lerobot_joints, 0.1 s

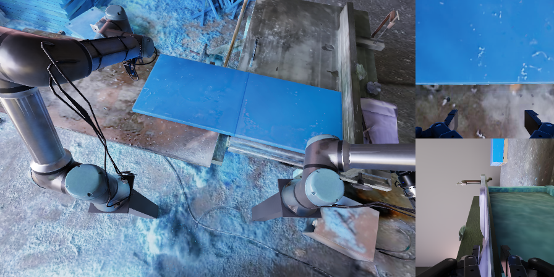R joints -17 -38 98 -60 -26 -270, 231 -912 2, 99 14 0, 0 0 -100, 32. L joints 75 -64 97 -123 -90 -90, 628 374 84, 0 0 -100, -97 25 0, 88. Camera -162 5 908, 44 -1 -90, 2 -100 2
{"right_j1.pos": -17.5, "right_j2.pos": -38.0, "right_j3.pos": 97.8, "right_j4.pos": -59.8, "right_j5.pos": -25.7, "right_j6.pos": -269.7, "right_grip.pos": 36, "left_j1.pos": 75.3, "left_j2.pos": -64.3, "left_j3.pos": 96.9, "left_j4.pos": -122.5, "left_j5.pos": -89.9, "left_j6.pos": -90.3, "left_grip.pos": 100}

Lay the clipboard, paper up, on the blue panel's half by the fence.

{"right_j1.pos": -17.2, "right_j2.pos": -38.2, "right_j3.pos": 97.9, "right_j4.pos": -59.8, "right_j5.pos": -25.5, "right_j6.pos": -269.7, "right_grip.pos": 36, "left_j1.pos": 75.3, "left_j2.pos": -64.3, "left_j3.pos": 96.9, "left_j4.pos": -122.5, "left_j5.pos": -89.9, "left_j6.pos": -90.3, "left_grip.pos": 100}
